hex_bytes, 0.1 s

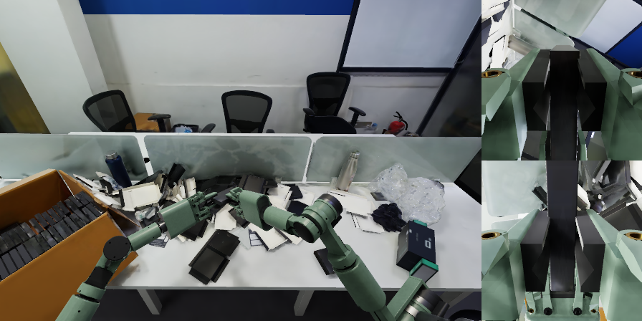R -30 524 511, -51 47 72, 27 88 -39, 14. L -98 562 549, 72 8 69, -27 -88 39, 14. Base. Camera 821, 0 58 82, 100 0 0

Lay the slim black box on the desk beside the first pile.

800800800800800800DC67FA8037FE800800800854800800800
